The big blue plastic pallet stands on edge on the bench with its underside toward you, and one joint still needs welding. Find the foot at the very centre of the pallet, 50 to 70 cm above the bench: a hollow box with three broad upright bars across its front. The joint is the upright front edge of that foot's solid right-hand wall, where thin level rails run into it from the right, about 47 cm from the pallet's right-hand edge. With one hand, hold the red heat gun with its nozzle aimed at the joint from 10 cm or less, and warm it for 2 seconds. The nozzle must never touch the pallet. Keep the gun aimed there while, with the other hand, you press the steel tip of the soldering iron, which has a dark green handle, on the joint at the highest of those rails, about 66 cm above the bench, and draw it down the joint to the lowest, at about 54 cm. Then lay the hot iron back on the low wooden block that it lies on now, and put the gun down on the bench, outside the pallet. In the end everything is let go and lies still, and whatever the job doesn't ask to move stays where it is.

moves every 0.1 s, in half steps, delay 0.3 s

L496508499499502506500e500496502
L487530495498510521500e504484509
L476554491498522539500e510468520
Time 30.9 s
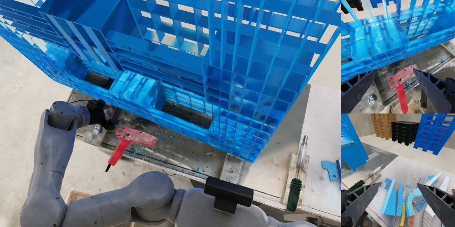C567 R650731268488559580598497518082e596684171 L411732345541583539568501427083e397664246

L471570486497534554500e515454532
L476576482496546560500e519446541
L492578479496558558500e523444552
L514578477494568550500e527448560
L534576468492572538500e528454566
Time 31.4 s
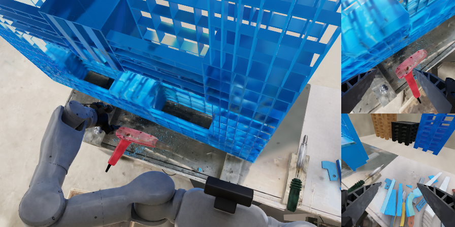C567 R650731268488559580598497518082e596684171 L405744344519593533549520415083e399657251

L551572461489570525500e527464564
L558564455489562515500e524474558
L553550459489550508500e520482547
L534532468491530504500e512490530
L515514485496512501500e505496513
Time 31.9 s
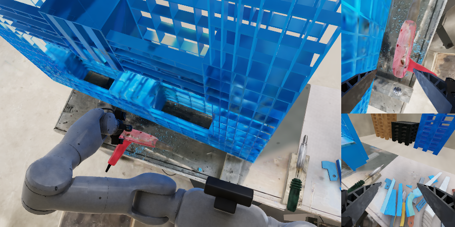C567 R650731268488559580598497518082e596684171 L411762338501597525483525405083e405646265

L505504497
hold
hold
hold
R495506507500496500500e505504503
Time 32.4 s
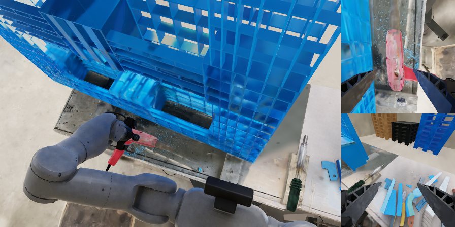C567 R650731268488559580598497518082e597685171 L416767333503598521465520409083e408644270

R477520527500488498500e514512509
R452538557501474496500e531522522
R424550587505460493500e546532535
R398556609506448489500e558538551
R369554619507436482500e567538566
R345548620510424478500e572532581
R328540609511416473500e573520597
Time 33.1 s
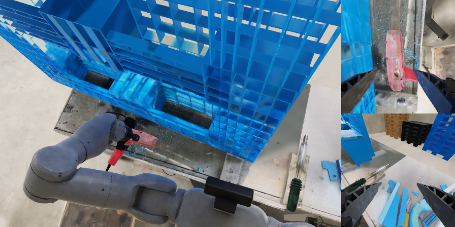C567 R640740279474559576592492538082e603689177 L417767333503598521465520409083e408644270

R324534587512410469500e569506608
R329530560515404462500e563488616
R345528530514402458500e551468618
R371530498512402457500e540450616
R404538469505404454500e525436609
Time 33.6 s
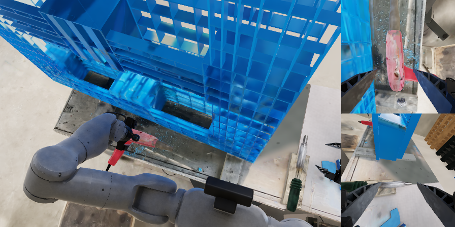C567 R600754303443565550541470586082e619694198 L417767333503598521465520409083e408644270

R441538451501410455500e512420600
R486526444502410449500e500402590
R519514443498422451500e488402572
R539510443495438458500e480410553
R552504446493448465500e475420538
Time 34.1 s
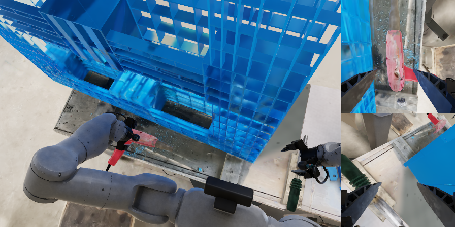C567 R577764297449586506452466581082e627681223 L417767333503598521465520409083e408644270

R554496456492460469500e475434528
R545492468493472477500e479452519
R527494482495484487500e486470511
R511496494499494494500e495488505
hold
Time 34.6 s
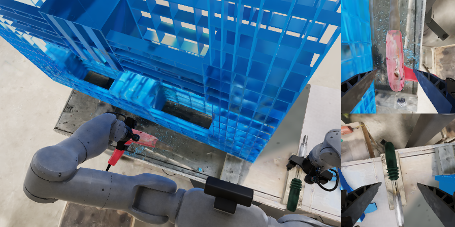C567 R587766284482597483412492548082e623662235 L417767333503598521465520409083e408644270

hold
hold
hold
R500504500502498500478 L500502500
R500506498502498502478 L500506502
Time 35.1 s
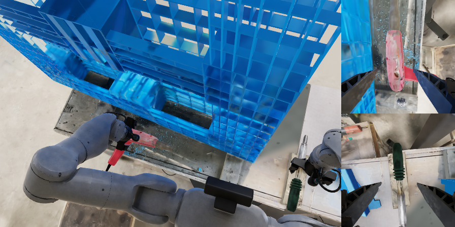C567 R589765282487597481410496543082e621659235 L417767333503598521465520409083e408644271

R497514495507498507488 L501514504
R497520495514496507500 L499520506
R493524493516494509500 L500522508502500498500
R491524494517494511500 L500524508
R489522496516496509500 L499526506
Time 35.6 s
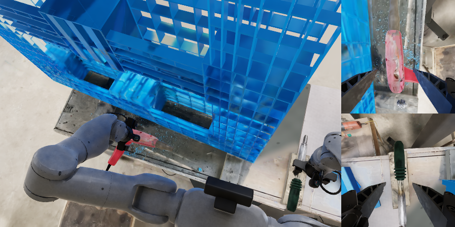C567 R590767282487598485409494541061e623662232 L417769333503598520464520409083e407646272

R489522498516498507500 L499526506
R487522498515500503500 L500524508
R486520501513502502500e496502482 L500522508
R490510502508502500500e498486498 L499514506
R499510496505500497500 L499514506
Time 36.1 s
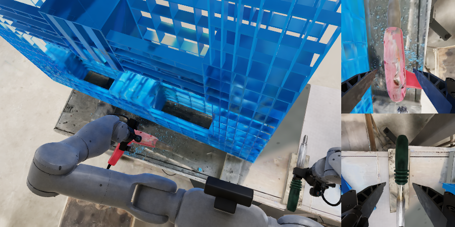C567 R590774280483598497407485534061e626675218 L417775335504598521464521409083e404650275

R497514496508500498500 L497516507
R495512495 L499514504
R497510496504502497500 L499512506
R498512498505502497500 L499514506
R495512495506502499500 L499514506
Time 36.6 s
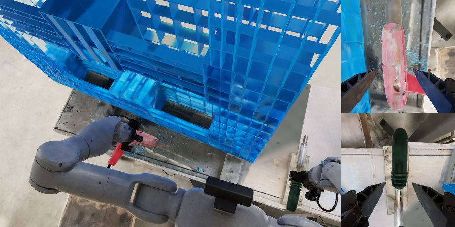C567 R588778280483598505408482534061e625674216 L417780336504598521464521409083e403654277

R497510496 L499510504
R497508496504500497500 L497508505
R496508499 L497508505
R493508495502500500500 L499508506
R498508498 L499508506
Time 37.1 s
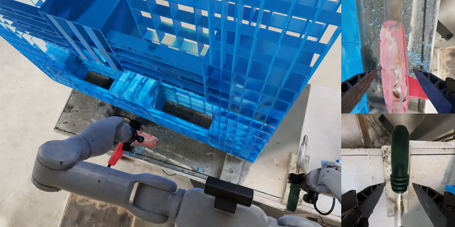C567 R588781279485598509408483534061e625674216 L418783336504598521464521409083e402657279

R495508497502500502500 L499508504
R495508497 L496506503
R499504496502502500500 L499506504
R500502498 L497506505
L499506504
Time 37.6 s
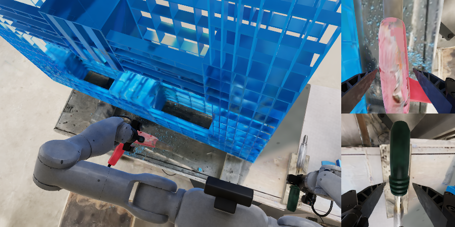C567 R587783279486598512408483534061e625674216 L418785337504598521464521409083e401659279

R498502500 L499508504
L499508504
R498502500 L497506505
L497506505
L497506505
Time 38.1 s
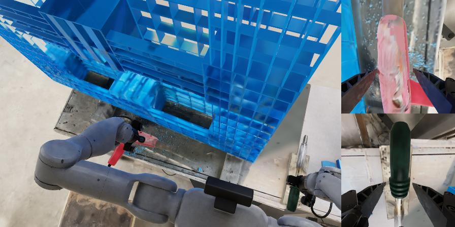C567 R587783279487598513408483535061e625673216 L418787337504598521464521409083e400661280

L498504502
hold
hold
hold
R500500500502500500460 L498500502502500500460
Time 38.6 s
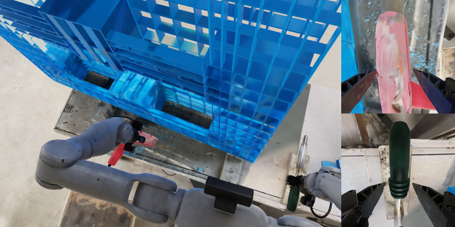C567 R586783279486598513408483535061e625674216 L418788338504598521464521409083e400662280

R500500500502500500460 L498500502502500500460
R500500498500500500460 L498500500500500500460
R500500500500500500460 L500498500500500500460
R500500500500500500460 L498498500500500500460
R500500502500500500460 L500498502500500500460
R500496502 L500494500
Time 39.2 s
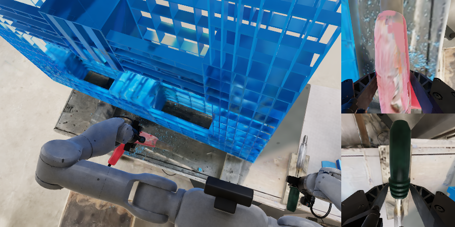C567 R586784279487598514408483535042e625673216 L418788338504598521465521409053e400662280

R501492504 L498492500
R504482507 L500484500
R504474509 L500476498
R504470511 L499472496
R506470511 L497472496
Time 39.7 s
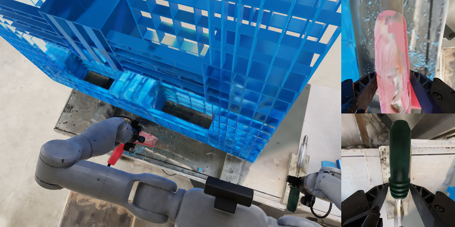C567 R586783279486598513408483535042e625673216 L417787338504598521464521409053e400661280

R504480509 L497480496
R504490507 L498488498
R501494504 L500492498
R500496502 L502490500
R502496502 L500490500
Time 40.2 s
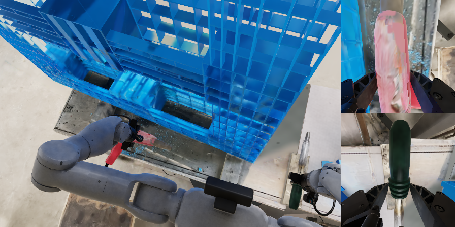C567 R587777280486598513408482535042e623668216 L417782337504598521464521409053e402656278

R500494502 L500490500
R500496502 L500494500
L500494498
L500492498
L500492498
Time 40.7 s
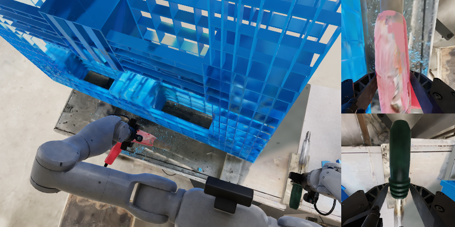C567 R587776281486598513408483535042e623667216 L417780337504598521464521409053e403654277

L500494500
hold
hold
hold
L494492501500498502490e502496498
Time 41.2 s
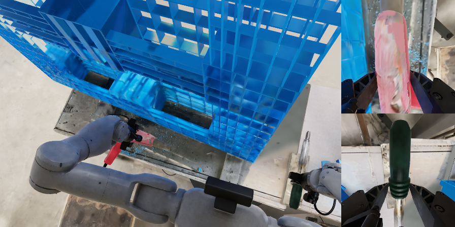C567 R587776281486598513408483535042e623667216 L417779336504598521464521409053e403653276

L474478503499490504490e509484492
L444454507500480508490e515468483
L418426511501472514490e525452472
L402400510501464514490e535442462
L397376505503456514490e543436452
L400352500508452511490e553432440
L411334492512448508490e564432432
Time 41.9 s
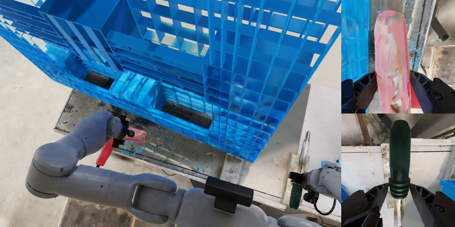C567 R587776281486598513408483535042e623667216 L406768337495598519479518404053e407646272

L426320487517448503490e573438426
L445312481522450499490e580446420
L464308475527452494490e585456415
L484310471531458492490e587466417
L500316469533464491490e588478421
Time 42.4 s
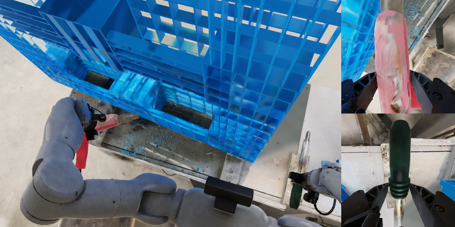C567 R587776281487598513408483535042e623667216 L386729334484596521522525406053e422630257

L516328466535472491490e585488425
L524342467535478491490e578496433
L528362468531484492490e568502445
L527386472527488494490e557506458
L520416478522492496490e543506469
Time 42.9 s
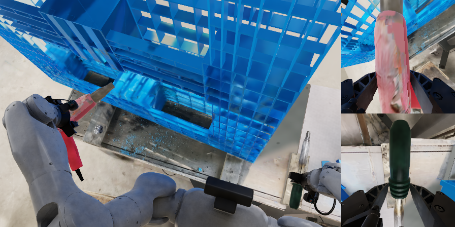C567 R587776281487598513408483535042e623667216 L388685326486590541554542427053e442623238

L511450485514496497490e525504483
L501478494506498501490e511502494
L498492498
L496496501
L496496501
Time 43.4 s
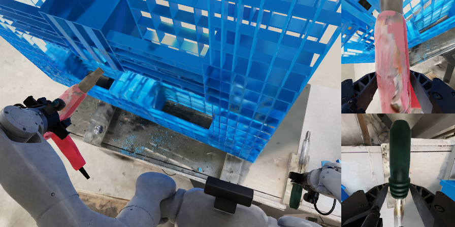C567 R587776281487598513408483535042e623667216 L394664321487582555562550440053e454624229

L496496501
L496496501
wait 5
R504490509504500497490e500498498
R512464538509502496490e497494495
R524428575519504492490e494490491
R535384609530504486490e493488485
R536338625538504484490e489486478
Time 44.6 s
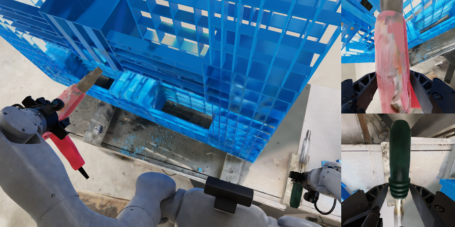C567 R588774283487598515408483534042e623667215 L394663320486582556562551440053e454624229

R528292627546502484490e486484470
R517254611551500481490e483484465
R500224582555498480490e481486459
R480208541559494480490e478490453
R458206496561492477490e477496450
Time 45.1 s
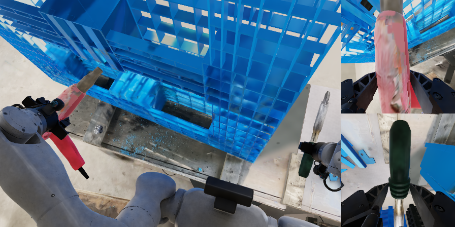C567 R594737308498591542407483532042e620664210 L394663320486582556562551440053e454624229

R439220453560490475490e477502448
R428248417558486472490e477510450
R420286390555486470490e478516451
R419328376551486471490e481520455
R423370375543488473490e482522461
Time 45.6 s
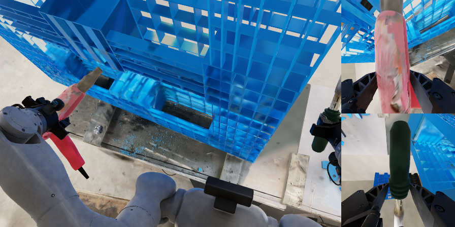C567 R583668309507561579402489518042e615662199 L394663320486582556562551440053e454624229

R436406389536492476490e486518470
R454438414527494480490e489516478
R473466448516498489490e493510487
R492484479507500496490e497506495
R499494496
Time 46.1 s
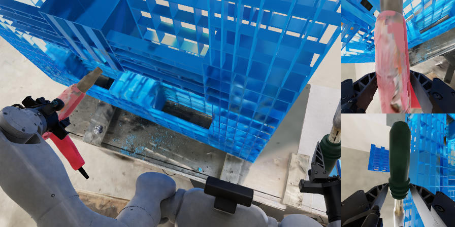C567 R564634280507527596400508505042e611666189 L394663320486582556562551440053e454624229

hold
R502496500
R504496499
R504496499
hold
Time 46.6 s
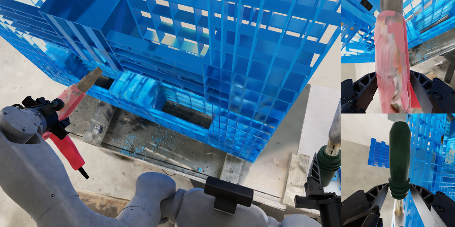C567 R562632276508522597401512505042e610667188 L394663320486582556562551440053e454624229

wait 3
R493492497e495494497
R470472492498496502490e478470490
R434450489495490503490e454436485
R392434490488484502490e433406491
R348434496484474501490e418384507
R311446506479464498490e410376531
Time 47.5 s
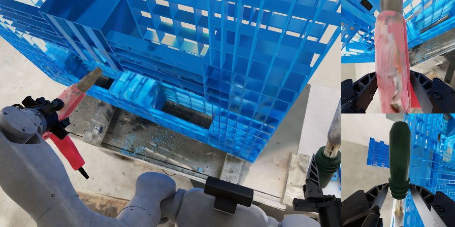C567 R558627274505522597401510503042e606662187 L394663320486582556562551440053e454624229

R293468508473460497490e409380553
R299490505471458498490e416396568
R333504500473462497490e434422567
R396508499479476498490e457452548
R456506503490490500490e480480522
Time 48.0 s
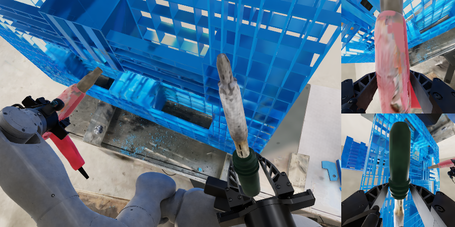C567 R515613272476537590404507472042e588638191 L394663320486582556562551440053e454624229

R489502504
R498502502
hold
hold
hold
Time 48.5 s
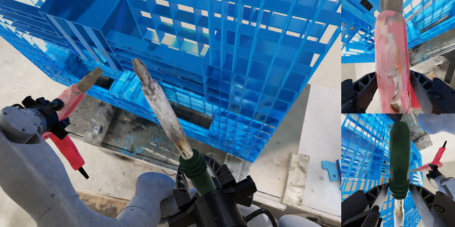C567 R497614271464547581409504458042e579627201 L394663320486582556562551440053e454624229

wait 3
R487504507495498503490e494494509
R452516524476494513490e478476533
R407532544453488528490e457458570
R372542563434486538490e440450606
R351548571421486543490e428452635
R342548573414488546490e421468653
R347546572416492546490e424488655
R364540565425496540490e431506639
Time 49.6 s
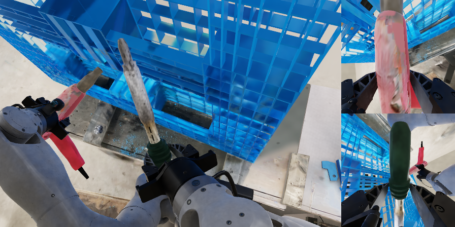C567 R476620279444562556417466455042e571621215 L394663320486582556562551440053e454624229

R394532548439498531490e443516610
R435522530461498518490e463514569
R472510512483498508490e484508530
R492498502
R498494498
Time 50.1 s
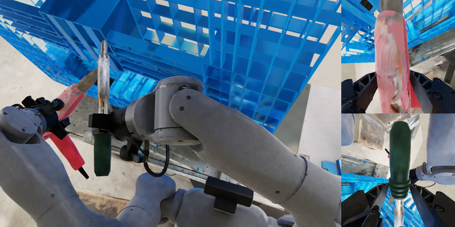C567 R443629294421559513439421489042e556619246 L394663320486582556562551440053e454624229

R497494496
R497494496
R497494496
R498496498
hold
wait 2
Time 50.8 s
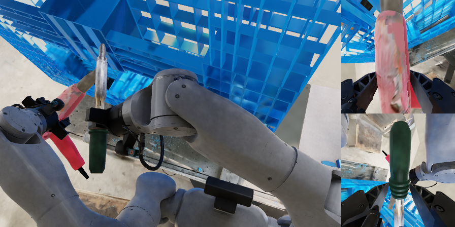C567 R441630295419558510441420492042e554619250 L394663320486582556562551440053e454624229

R501500504
R502502508
R503506514
R502510520
R504512520
R506512517
R507514513
R508514511
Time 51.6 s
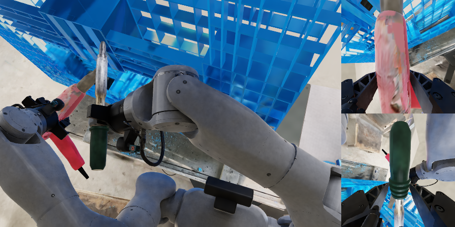C567 R441630297419558509442419492042e554620251 L394663320486582556562551440053e454624229

R507518507
R507522505
R507526505
R507526505
R505526503
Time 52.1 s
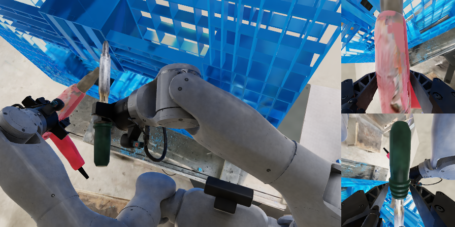C567 R442633299419557509442419492042e555620252 L394663320486582556562551440053e454624229

R505526503498502498490
R504526501
R505526503
R505526503
R507526503
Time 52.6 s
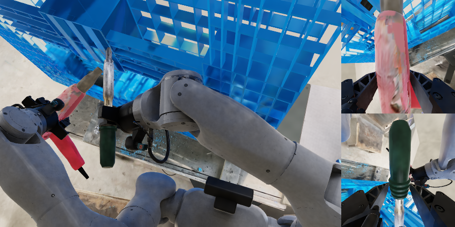C567 R443639299419558509442419493042e557620251 L394663320486582556562551440053e454624229

R506526501
R504526501498500498490
R504526501
R505526503
R505526503
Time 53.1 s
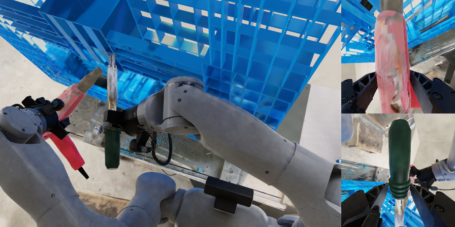C567 R443646299419558509442419494042e558620251 L394663320486582556562551440053e454624229

R504526501
R504528501498500498490
R504528501
R505526503
R505526503498502500490
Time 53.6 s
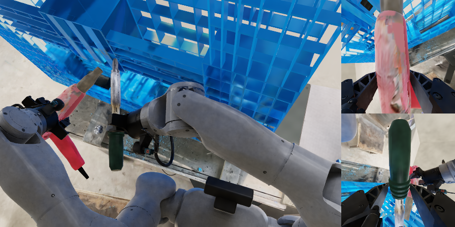C567 R443652300419558508441419494042e559620251 L394663320486582556562551440053e454624229

R505526503
R507526503
R505518503
R504516501
R504518501498500498490
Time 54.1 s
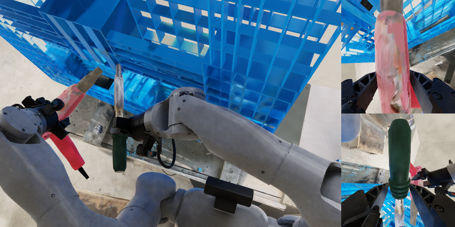C567 R443658300419558507442419495042e559620251 L394663320486582556562551440053e454624229

R505518503
R502514502
R502514500
R501510496
R500506492
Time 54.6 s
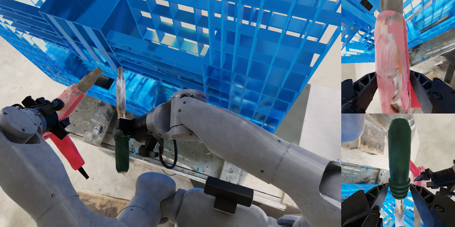C567 R444661300419558507442419496042e560620251 L394663320486582556562551440053e454624229

R498502490
R498500488
R498500492
R500500492
R500500492
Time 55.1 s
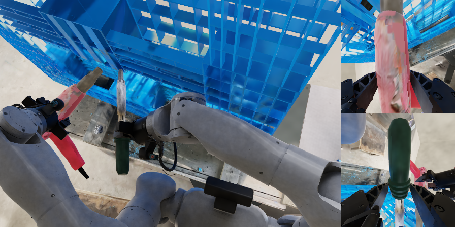C567 R443662298419559507441419496042e560620251 L394663320486582556562551440053e454624229

R498498490
R498498490
R500500490
R500502492
R498500492
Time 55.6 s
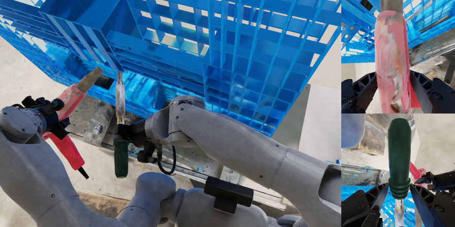C567 R443662296419558507441419497042e560620250 L394663320486582556562551440053e454624229

R498498490
R500500490
R501502494
hold
hold
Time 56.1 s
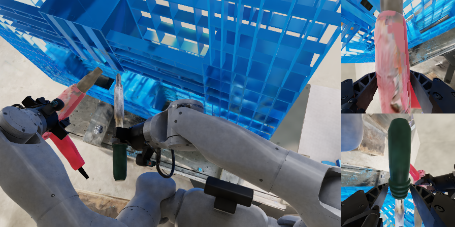C567 R442662294419558507441419496042e560619249 L394663320486582556562551440053e454624229

hold
R506484501508498500490e505496487
R521440502532496497490e513490456
R543382499562492495490e525486415
R561328481586490492490e534490379
R578298453602490487490e542502355
R589290418607494484490e544518346
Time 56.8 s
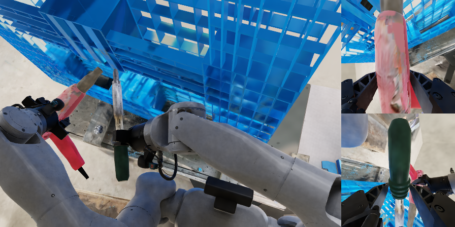C567 R445655294420559513440422482042e561619242 L394663320486582556562551440053e454624229

R594302393603500485490e543534352
R590330381591504485490e539544373
R576372391569506490490e531544404
R550422426542506495490e519530443
R524466468518504498490e507514476
